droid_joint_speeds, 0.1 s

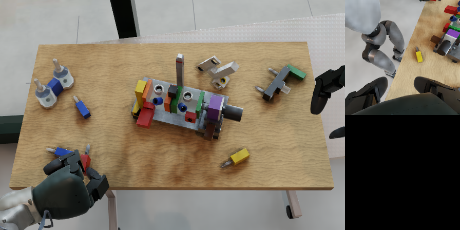R joints -32 -66 -1 0 -2 15 62, 278 -220 248, -34 59 -74, 92 36 -13, 40, tips -28 53 125, -26 99 122, -53 37 50. L joints -62 86 -126 -14 72 46 58, 239 193 119, 71 -2 -70, -5 -100 -1, 13, tips 16 71 117, 19 91 115, 49 35 46. Camera 1 3 803, 46 3 -89, 1 -100 -3

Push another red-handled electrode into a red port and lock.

[0.00, 0.00, 0.00, 0.00, 0.00, 0.00, 0.00, 0.53, 0.000, 0.000, 0.000, 0.000, 0.000, 0.000, 0.000, 0.000, 0.000, 0.01, -0.01, 0.01, 0.02, -0.01, 0.00, 0.02, 1.00, 0.000, 0.000, 0.000, 0.000, 0.000, 0.000, 0.000, 0.000, 0.000]
